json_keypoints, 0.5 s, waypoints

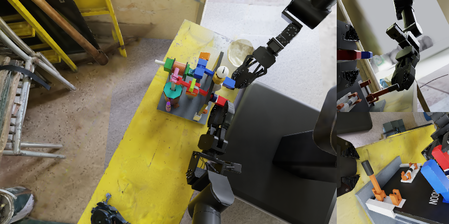R 205 -104 31, 34 80 -50, 92 -39 0, 0. L 227 30 151, 12 -99 0, 43 5 -90, 18. Camera 314 268 913, 9 -18 -98, -90 -44 0
{"right": {"points": [165.0, -200.3, 91.0, 196.0, -100.6, 30.9, 214.5, -108.3, 31.0]}, "left": {"points": [211.8, 148.8, 151.0, 234.6, 30.6, 134.2, 218.6, 28.7, 168.3]}}

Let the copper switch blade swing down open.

{"right": {"points": [161.0, -178.3, 100.2, 198.1, -81.2, 39.5, 216.5, -88.0, 43.2]}, "left": {"points": [211.9, 148.7, 150.9, 230.9, 30.2, 142.1, 222.4, 29.1, 160.2]}}
